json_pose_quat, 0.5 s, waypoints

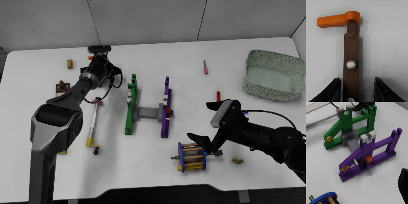R 265 -118 207, 50 69 -52, 81 -59 -1, 99. L 555 210 17, 47 21 -86, 7 -98 -20, 32. Camera 14 11 861, 43 0 -90, -4 -100 -2
{"right": {"position": [0.265, -0.118, 0.207], "rotation": [0.226, -0.778, -0.394, -0.434], "gripper": 0.099}, "left": {"position": [0.555, 0.210, 0.017], "rotation": [0.106, -0.964, -0.007, -0.244], "gripper": 0.032}}

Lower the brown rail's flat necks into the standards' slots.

{"right": {"position": [0.264, -0.118, 0.207], "gripper": 0.100}, "left": {"position": [0.559, 0.214, 0.018], "rotation": [0.104, -0.962, -0.003, -0.252], "gripper": 0.000}}
